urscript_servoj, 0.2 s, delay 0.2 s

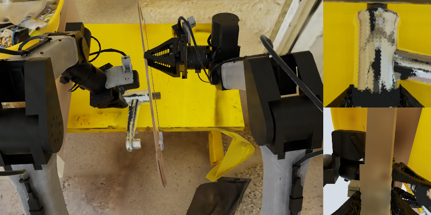R joints 7 127 74 34 -79 63, 450 36 131, 6 100 -8, 12 -8 -99, 33. L joints 2 122 85 -51 31 85, 402 115 25, 4 -51 -86, -100 -9 1, 42. Camera -9 8 709, 49 0 -87, -1 -100 -1
servoj([0.1269, 2.2238, 1.2857, 0.5965, -1.3751, 1.1068]) # right
rq_move(166) # right
servoj([0.0280, 2.1380, 1.4912, -0.8856, 0.5328, 1.4860]) # left
rq_move(141) # left

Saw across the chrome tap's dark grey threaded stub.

servoj([0.1237, 2.1105, 0.9349, 0.7280, -1.3840, 1.1296]) # right
rq_move(255) # right
servoj([0.0226, 2.1374, 1.4801, -0.8668, 0.5048, 1.4751]) # left
rq_move(255) # left
